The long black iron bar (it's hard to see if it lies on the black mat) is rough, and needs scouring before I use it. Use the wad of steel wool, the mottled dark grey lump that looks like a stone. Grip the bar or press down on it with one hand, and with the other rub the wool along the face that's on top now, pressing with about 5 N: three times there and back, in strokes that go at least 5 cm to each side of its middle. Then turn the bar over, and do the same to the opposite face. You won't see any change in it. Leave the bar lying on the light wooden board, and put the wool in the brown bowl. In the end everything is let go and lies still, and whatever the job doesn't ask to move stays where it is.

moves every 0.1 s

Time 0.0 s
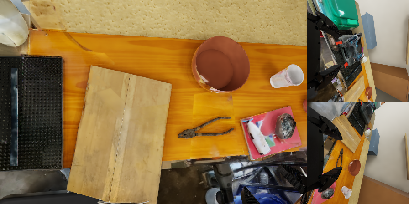C569 R613653247465557574590499543106e608663146 L394655234525558577595501469105e409655126

L505500505501500500460
L510500509501500499460
L525501521503500498460
L536501531505500498462
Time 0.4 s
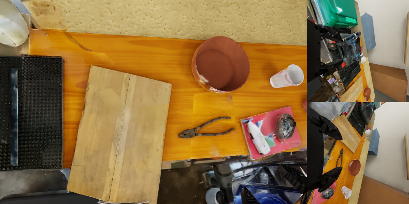C569 R613653247465557574590499543106e608663146 L400655240524556579596500471066e410659131

L549501540507502497479
L554501544509502496489e509527535
L559501545509502496500e514526535
L557502543508501497500
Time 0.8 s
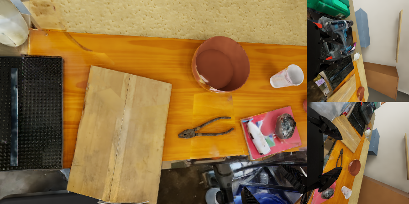C569 R613653247465557574590499543106e608663146 L420656257526546585596500471051e415670144

L561501541507501497500
L563501539506500497500
L564500536506499498500e524517533
L565502533504499498500e523513529
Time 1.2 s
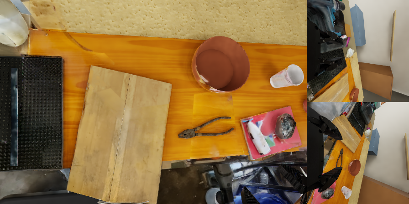C569 R613653247465557574590499543106e608663146 L443657272523538590597500476051e426679159

L562507528502498498500
L561510526500496499500
L558518519498495500500
L555523515497495500500e524505509
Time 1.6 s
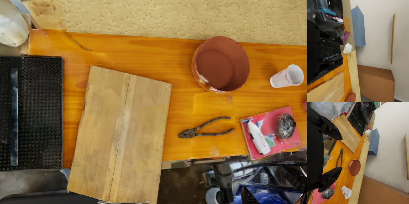C569 R613653247465557574590499543106e608663146 L463663281513538592599500486051e438683167

L545538506494493500500e515502494
L535548500493491500500
L522555492492490500500
L514557487492491499500
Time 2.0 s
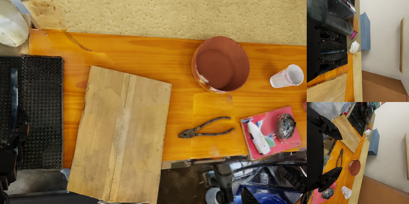C569 R613653247465557574590499543106e608663146 L473681281498545589600500502051e443683162

L506543488494494499500e493497482
L503531490495497499500e487497491
L499514496
L501506498
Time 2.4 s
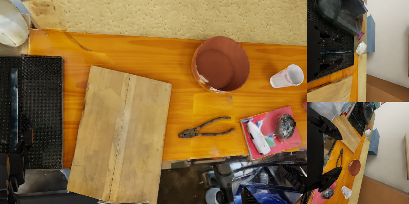C569 R613653247465557574590499543106e608663146 L474691278495550587600500506051e440683157

hold
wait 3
L501511502500499500500
L501521504
L502532506499499501500
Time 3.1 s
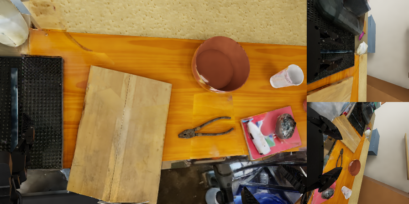C569 R613653247465557574590499543106e608663146 L474696280493549587600500508051e439682157

L500536509e486498504
L501528507e485498507
L499517506
L501506504500500500460
